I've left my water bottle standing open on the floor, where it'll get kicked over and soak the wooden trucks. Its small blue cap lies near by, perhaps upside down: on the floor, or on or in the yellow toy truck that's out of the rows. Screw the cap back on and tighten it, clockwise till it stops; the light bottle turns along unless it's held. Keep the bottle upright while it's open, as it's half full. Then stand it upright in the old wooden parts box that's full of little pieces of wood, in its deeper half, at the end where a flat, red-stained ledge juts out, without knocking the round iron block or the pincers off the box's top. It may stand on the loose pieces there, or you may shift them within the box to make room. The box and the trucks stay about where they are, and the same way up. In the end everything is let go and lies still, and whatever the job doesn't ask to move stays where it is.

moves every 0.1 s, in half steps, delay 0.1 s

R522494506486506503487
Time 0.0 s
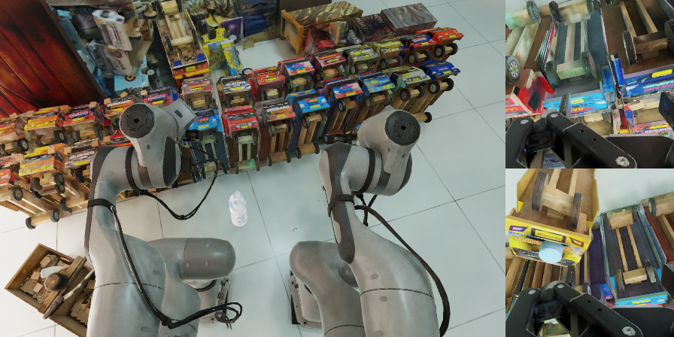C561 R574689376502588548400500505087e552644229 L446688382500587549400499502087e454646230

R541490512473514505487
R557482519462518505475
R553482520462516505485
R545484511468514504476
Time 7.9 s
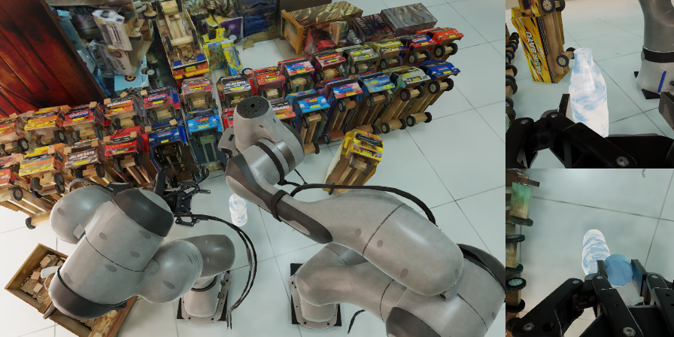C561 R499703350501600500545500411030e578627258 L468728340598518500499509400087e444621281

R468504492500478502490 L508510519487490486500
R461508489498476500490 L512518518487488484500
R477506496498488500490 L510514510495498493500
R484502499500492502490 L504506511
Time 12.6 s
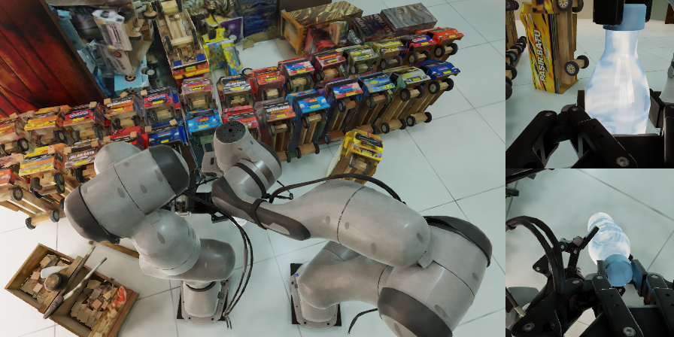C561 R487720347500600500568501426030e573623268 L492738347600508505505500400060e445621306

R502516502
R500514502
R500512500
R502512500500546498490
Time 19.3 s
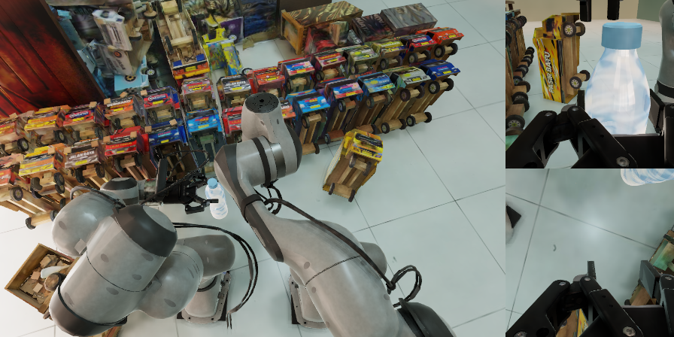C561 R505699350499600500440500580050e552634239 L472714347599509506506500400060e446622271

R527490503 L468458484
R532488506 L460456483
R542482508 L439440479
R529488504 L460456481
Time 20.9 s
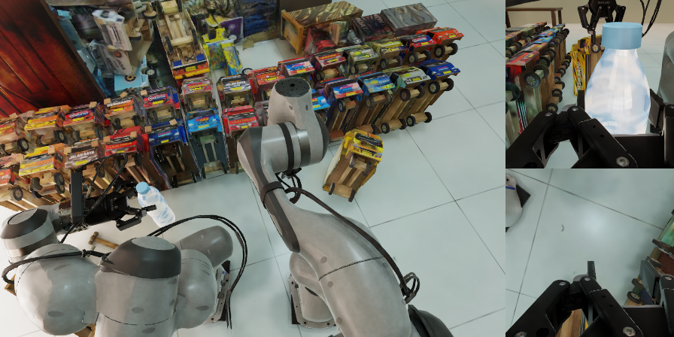C561 R520693354500600500440500580050e552635239 L432686330594510532532500405060e456626258

L449474449500482498490
L449474447500484498490
L450476445500484498490
L450480445499482496490
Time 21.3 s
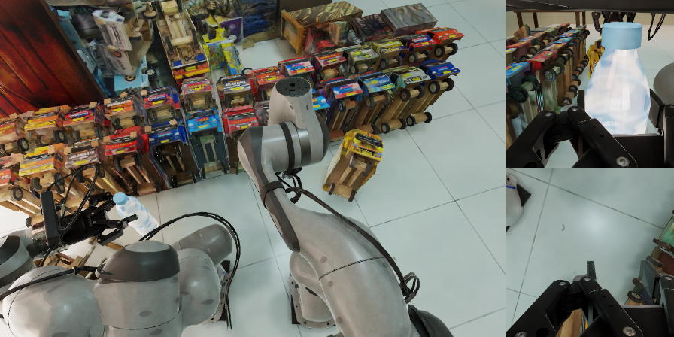C561 R520693354500600500440500580050e552635239 L420682321589509545545501411060e457627256

L454484444500482498490
L455484440499482496490
L455486440500484498490
L455488440500484498490
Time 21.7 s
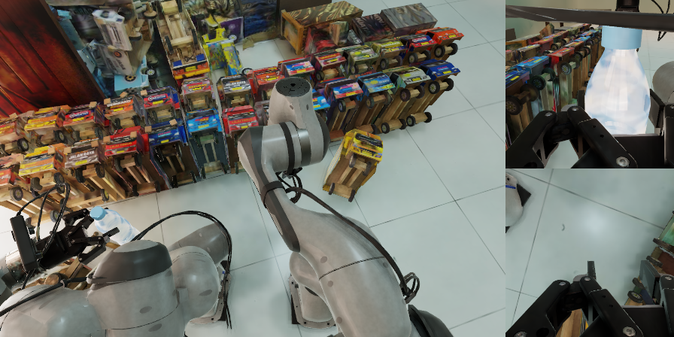C561 R520693354500600500440500580050e552635239 L410681312581509558558500419060e456626256

L459490439500484498490
L459492437501482496490
L461494434502482498490
L461494436502482498490
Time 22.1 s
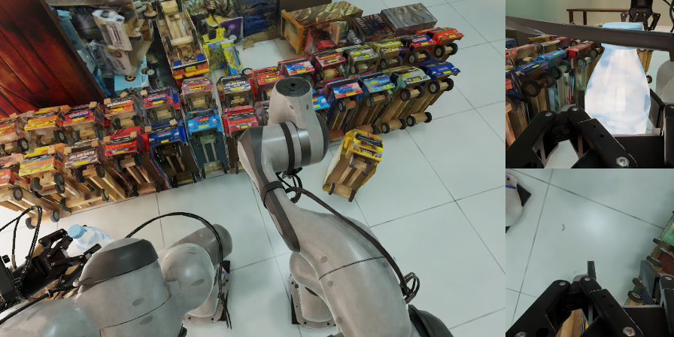C561 R520693354500600500440500580050e552635239 L400681300572510569569500428060e453626257

L463494438500484498490
L465498436501484496490
L467500435501482496490
L467500435501482496490
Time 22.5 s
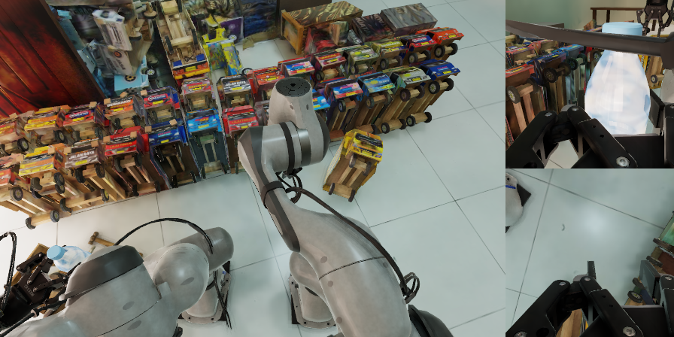C561 R520693354500600500440500580050e552635239 L391682289562510578578500438060e450628254

L469500437502482498490
L477500447502488498490
L484502458501492496490
L493498475
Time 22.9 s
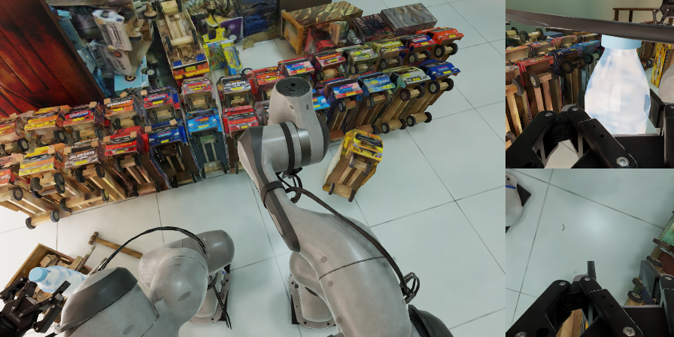C561 R520693354500600500440500580050e552635239 L384683279552510585585501448060e450632247

L495498476502496498490
L497498476502494498490
L497498472502494498490
L499496476501496496490
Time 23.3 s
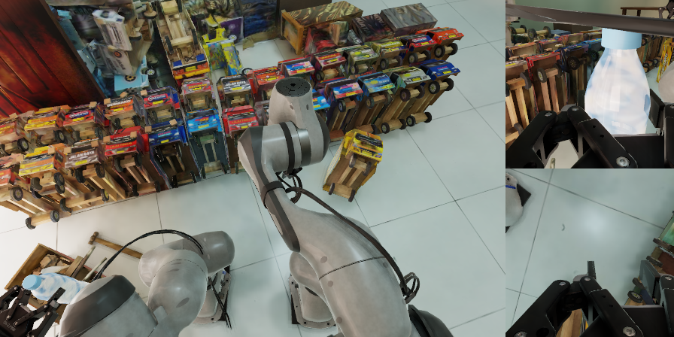C561 R520693354500600500440500580050e552635239 L382684275548510587587501452060e450634245

L498496480
L498498482502498498490
L500498480502498498490
L500498480502496498490
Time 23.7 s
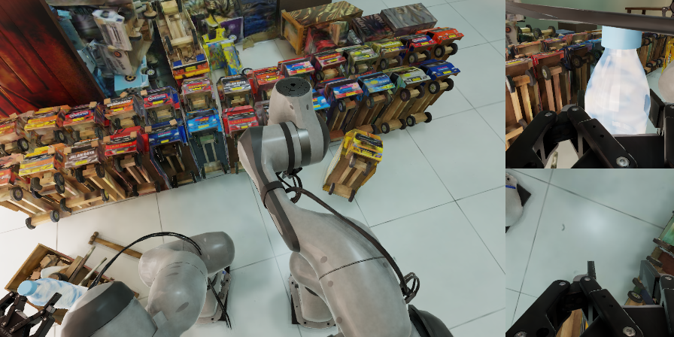C561 R520693354500600500440500580050e552635239 L380685273546510588589501454060e450635243

L503496483
L506496491
L507496495
L507496493
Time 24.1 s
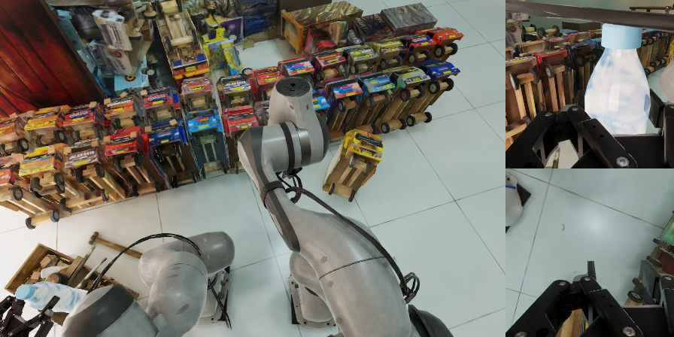C561 R520693354500600500440500580050e552635239 L379685271544510589590501455060e450636242

L507496493
L509496492
L507496495
L504496497
hold
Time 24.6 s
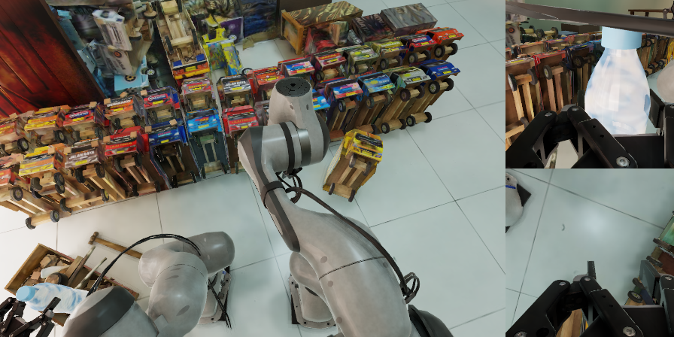C561 R520693354500600500440500580050e552635239 L380684270545509589589500455060e450636241

hold
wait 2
L494530499
L489558498502500500490
L488578500
